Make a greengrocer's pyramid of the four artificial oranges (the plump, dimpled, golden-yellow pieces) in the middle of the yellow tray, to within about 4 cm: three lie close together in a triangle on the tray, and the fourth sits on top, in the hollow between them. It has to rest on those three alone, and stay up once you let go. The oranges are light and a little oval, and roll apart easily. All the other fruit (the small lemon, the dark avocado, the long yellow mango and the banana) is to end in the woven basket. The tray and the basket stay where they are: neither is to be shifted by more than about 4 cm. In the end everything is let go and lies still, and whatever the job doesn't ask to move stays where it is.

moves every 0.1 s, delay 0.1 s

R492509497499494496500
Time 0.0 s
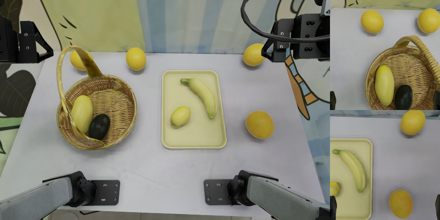C568 R562574310499587549600502499098 L426570312501587550600498502098

R485517495497487491500
R476525493495476486500
R473527493495468482500
R471531493493462480500
R471534494492459479500
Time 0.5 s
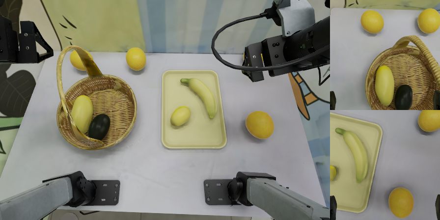C568 R553585308498592539595490530098 L426570312501587550600498502098

R471536495492458480493
R470538495491457481493
R470538495490456483493
R470537494491456485500
R469536494491455487494
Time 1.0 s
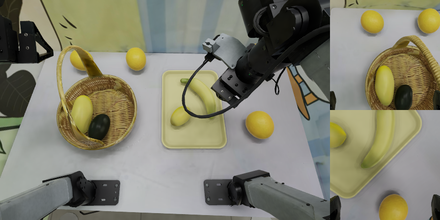C568 R541600305500597524560481577089 L426570312501587550600498502098

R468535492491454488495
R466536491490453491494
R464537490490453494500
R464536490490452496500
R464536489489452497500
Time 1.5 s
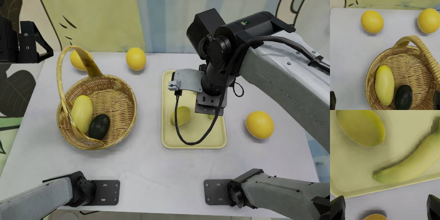C568 R528614304502599511505489599081 L426570312501587550600498502098

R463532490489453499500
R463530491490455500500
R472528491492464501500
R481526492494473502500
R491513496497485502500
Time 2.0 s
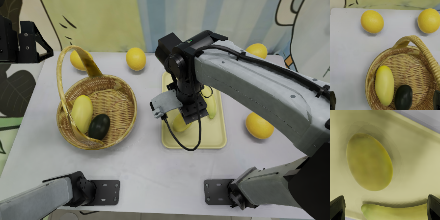C568 R517625304502600500459501591081 L426570312501587550600498502098

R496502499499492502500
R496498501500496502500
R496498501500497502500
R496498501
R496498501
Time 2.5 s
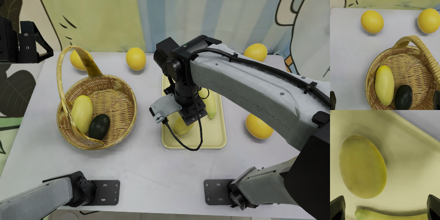C568 R517627303502600499452502588081 L426570312501587550600498502098

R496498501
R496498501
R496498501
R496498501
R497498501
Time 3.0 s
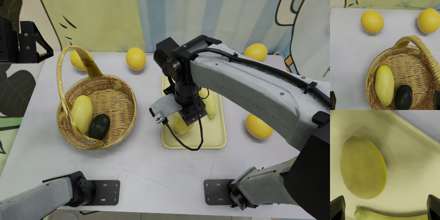C568 R516627303502600498451502587081 L426570312501587550600498502098

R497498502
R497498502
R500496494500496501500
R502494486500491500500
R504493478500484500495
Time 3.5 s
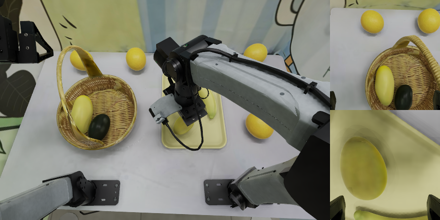C568 R516627303501600498449502586081 L426570312501587550600498502098

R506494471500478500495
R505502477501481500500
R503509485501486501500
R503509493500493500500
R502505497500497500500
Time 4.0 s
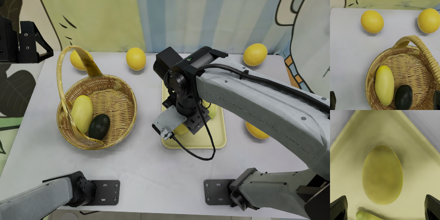C568 R516627297500600499433501574077 L426570312501587550600498502098

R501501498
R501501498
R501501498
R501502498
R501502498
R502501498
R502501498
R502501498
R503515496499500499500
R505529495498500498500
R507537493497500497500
